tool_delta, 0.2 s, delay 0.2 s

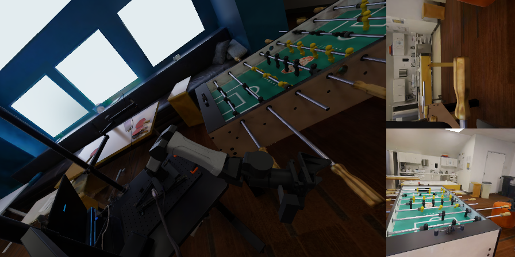R 127 491 277, 90 36 -24, -37 93 -1, 73. Camera 613, -31 51 80, 86 52 0

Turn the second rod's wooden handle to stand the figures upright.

R505478482503499498501
